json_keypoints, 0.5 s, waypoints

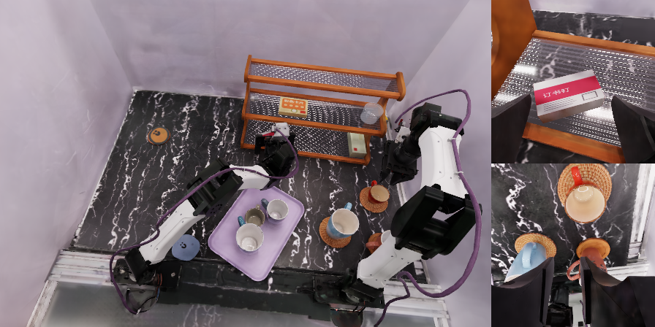R 316 -405 171, 12 -3 -99, -21 -98 0, 25. L 522 -50 45, 97 20 -13, 20 -98 -3, 89. Camera -93 7 893, 50 3 -86, 9 -100 1
{"right": {"points": [302.0, -401.9, 290.5, 321.0, -382.9, 171.3, 311.5, -427.3, 171.4]}, "left": {"points": [405.8, -73.8, 60.8, 533.0, -103.7, 43.3, 511.6, 3.5, 46.1]}}

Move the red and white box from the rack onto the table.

{"right": {"points": [301.9, -401.9, 290.4, 321.0, -382.8, 171.3, 311.4, -427.4, 171.4]}, "left": {"points": [416.3, -68.3, 55.0, 542.7, -101.8, 37.2, 524.0, 6.4, 39.6]}}
